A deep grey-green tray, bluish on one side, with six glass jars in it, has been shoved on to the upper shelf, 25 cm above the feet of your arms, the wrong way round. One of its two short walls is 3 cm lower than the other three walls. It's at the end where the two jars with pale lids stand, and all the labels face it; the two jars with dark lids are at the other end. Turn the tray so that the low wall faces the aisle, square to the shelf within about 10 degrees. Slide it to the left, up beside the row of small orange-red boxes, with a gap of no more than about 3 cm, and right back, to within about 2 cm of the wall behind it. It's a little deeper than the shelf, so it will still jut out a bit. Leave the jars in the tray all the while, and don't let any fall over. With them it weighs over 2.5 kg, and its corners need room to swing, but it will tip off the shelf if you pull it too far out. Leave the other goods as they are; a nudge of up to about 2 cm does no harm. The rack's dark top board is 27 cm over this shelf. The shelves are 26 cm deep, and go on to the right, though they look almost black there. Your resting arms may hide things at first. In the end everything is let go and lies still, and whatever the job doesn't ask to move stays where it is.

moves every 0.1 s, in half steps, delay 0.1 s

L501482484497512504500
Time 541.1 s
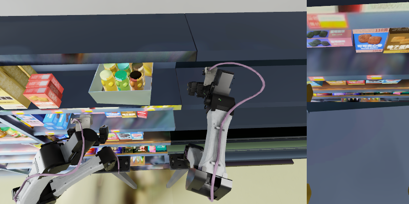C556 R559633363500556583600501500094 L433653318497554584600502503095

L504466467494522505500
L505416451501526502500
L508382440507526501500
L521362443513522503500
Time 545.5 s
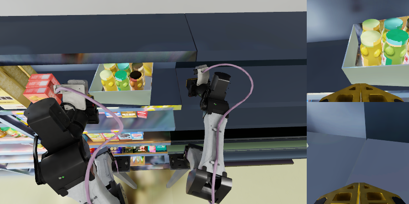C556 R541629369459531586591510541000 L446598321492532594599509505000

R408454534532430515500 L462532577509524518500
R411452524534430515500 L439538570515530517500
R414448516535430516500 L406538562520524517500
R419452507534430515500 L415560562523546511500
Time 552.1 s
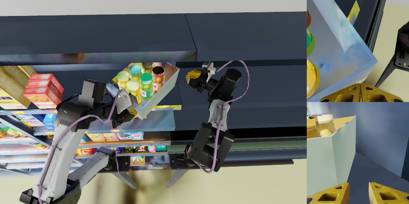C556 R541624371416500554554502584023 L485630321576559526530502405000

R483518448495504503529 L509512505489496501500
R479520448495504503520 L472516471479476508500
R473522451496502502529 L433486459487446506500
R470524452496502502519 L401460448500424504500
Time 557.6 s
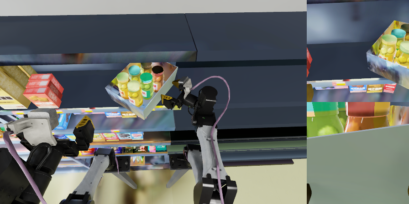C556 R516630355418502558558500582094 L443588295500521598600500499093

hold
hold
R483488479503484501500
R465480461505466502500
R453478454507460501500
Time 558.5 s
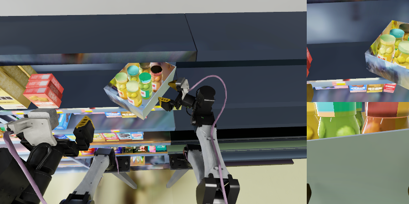C556 R512629352413501549549500587094 L443588295500521598600500499093

R457476481509472500500
R457476481509472500500
R456476484509472500500
R457478485509472500500
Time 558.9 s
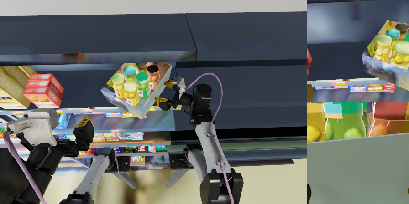C556 R508629351410501543543499590094 L443588295500521598600500499093

R456478488507472501500
R454480489507474501500
R453480490507474501500
R453482494507476501500
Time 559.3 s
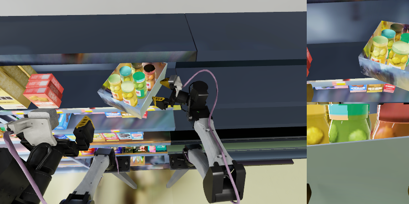C556 R503628352407500537537499593094 L443588295500521598600500499093

R500500500500500500500
R500500500
R504498496
hold
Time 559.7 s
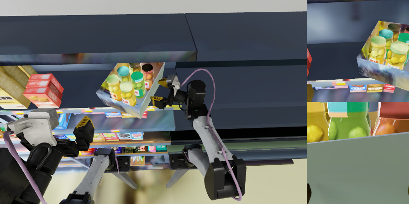C556 R502629353407501536536500593094 L443588295500521598600500499093

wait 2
R496496500498502501500
R489492501498506501500
R480490492500498500500
R474488484503490501500
R469486486504484500500
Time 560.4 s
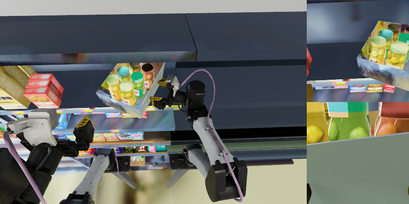C556 R501629353407501538538500593094 L443588295500521598600500499093

R463486485504480500500
R459484485504478500500
R459482485505478502500
R458484487505478502500
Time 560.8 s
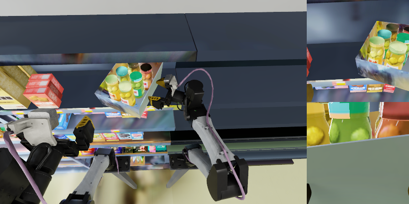C556 R499629353407501536536500593094 L443588295500521598600500499093

R461484488504478500500
R459484489504480500500
R460486491504480500500
R458488492504480500500
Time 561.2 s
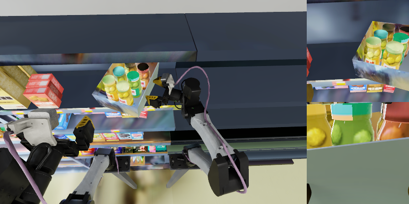C556 R496628354405501533533500595094 L443588295500521598600500499093

R459488494504480500500
R460488495504482500500
R460488495504482500500
R461490497502484499500
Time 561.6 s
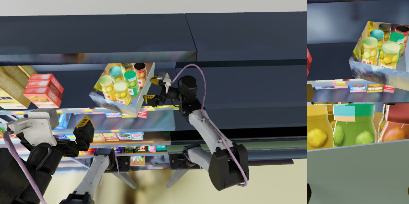C556 R492628355404502528528499596094 L443588295500521598600500499093

R460492500502484499500
R459494502502484499500
R459496502500486500500
R460496504500486500500
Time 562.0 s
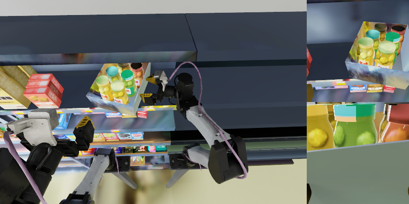C556 R488628356403502524524499597094 L443588295500521598600500499093

R458498505499486498500
R456498506501486497500
R456498506499486498500
R457500508499488498500
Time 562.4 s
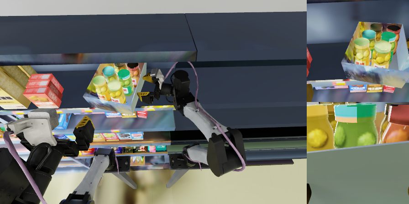C556 R485628358402503520520499598094 L443588295500521598600500499093

R457500508499488498500
R455500509499488498500
R453500510499488498500
R452500510499488498500
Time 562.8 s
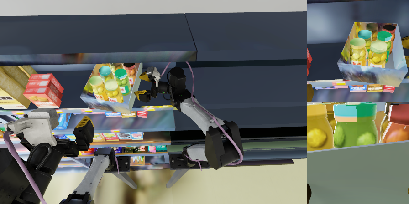C556 R481628360401503516516499599094 L443588295500521598600500499093

R452500510501488497500
R452500510501490497500
R450502511501490497500
R450502511499490498500
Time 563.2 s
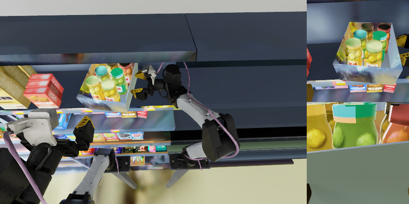C556 R476628362401504511511499599094 L443588295500521598600500499093

R449502514499490498500
R447504515499490498500
R445504516499492498500
R445504516499492498500
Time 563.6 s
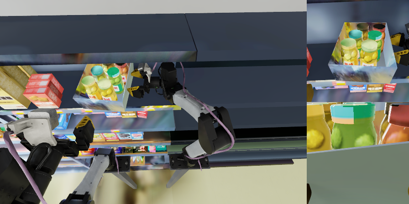C556 R471628364400505507507499600094 L443588295500521598600500499093

R445504516500492500500
R444506517499494498500
R442508518499494498500
R441508516499494498500
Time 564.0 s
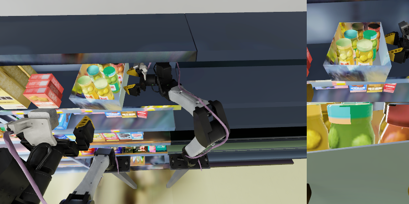C556 R466628367400505503503499600094 L443588295500521598600500499093

R439508517
R438510515499494498500
R438510515
R436512514499496498500
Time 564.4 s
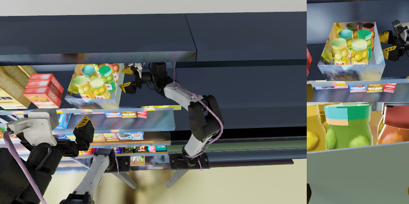C556 R461628369400505500500499600094 L443588295500521598600500499093

R435510512
R434510510
R435512508
R435512503
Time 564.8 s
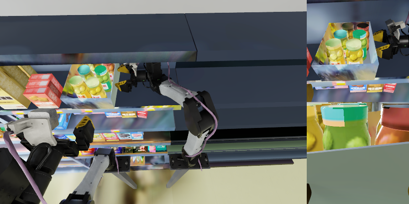C556 R455627371400504497497498600094 L443588295500521598600500499093

R433514500
R432514498
R429516497
R430516494
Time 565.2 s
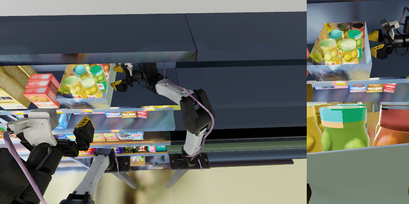C556 R450627371400504497497498600094 L443588295500521598600500499093

R432518493
R440518492495500498500
R446520491494498496500
R484518495491502495500
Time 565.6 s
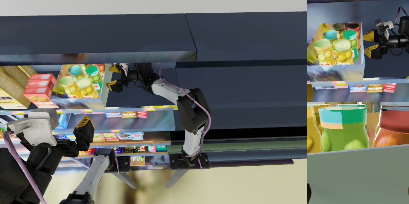C556 R445627370400504498498497600094 L443588295500521598600500499093

R517520498490508494500
R555516489490520494500
R588500484494530496500
R596470473501532502500
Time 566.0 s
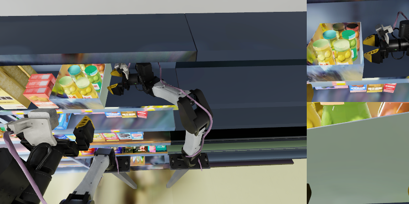C556 R448633368400509501501503600094 L443588295500521598600500499093

R586456471505530506500
R558468469504520504500
R541484475501514502500
R523494493498510501500
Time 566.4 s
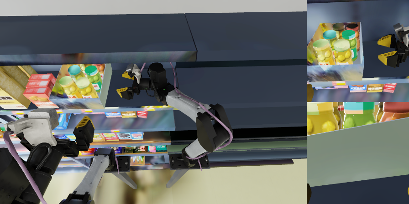C556 R461627361401507512512501599094 L443588295500521598600500499093

R513498503498508501500
R504498509498506501500
R503496510
R504496507
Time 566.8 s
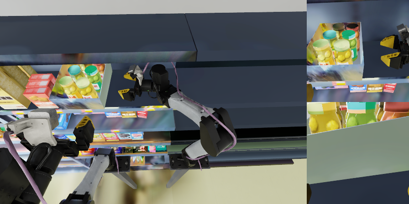C556 R463628360401507514514501599094 L443588295500521598600500499093

R504496507
R504494507
R502494504
R501494502
R500494500
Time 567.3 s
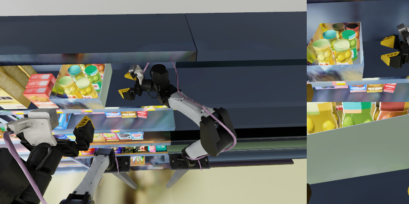C556 R464628361402507516516502599094 L443588295500521598600500499093

R499496498
R499494498
R499496498
R499494498
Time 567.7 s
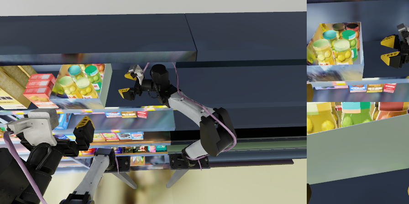C556 R464628361402507516516502599094 L443588295500521598600500499093

R499496498
R499496498
R499496498
hold
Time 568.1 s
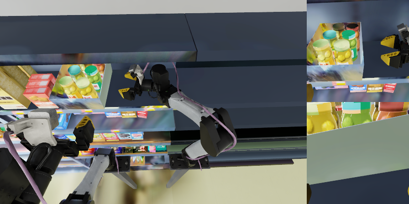C556 R464627361402507516516502599094 L443588295500521598600500499093

hold
hold
hold
hold
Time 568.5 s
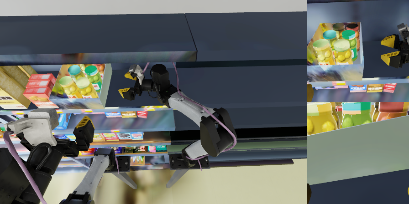C556 R464627361402507516516502599094 L443588295500521598600500499093

done
